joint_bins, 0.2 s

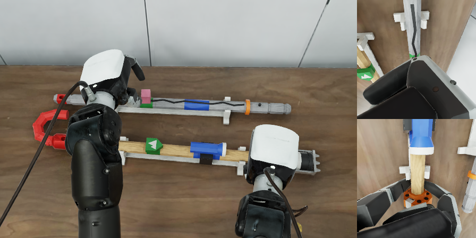R joints -20 13 0 -12 -115 11 51, 480 -141 29, 15 -2 -99, 99 -8 15, 21, tips -1 136 179, -6 175 176, -16 123 109, -30 128 112, -51 130 118. L joints -47 -10 18 13 91 13 -48, 602 90 97, 9 -51 -85, 99 -5 13, 40, tips 49 131 169, 45 190 164, 39 129 100, 54 130 101, 76 130 103. Camera 150 8 844, 46 0 -89, 1 -100 0

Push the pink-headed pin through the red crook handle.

128 128 128 128 128 128 128 0 128 128 128 128 128 128 128 128 128 128 128 128 128 128 128 127 124 135 131 133 123 131 99 128 128 128 128 128 128 128 128 128 128 128 128 128 128 128
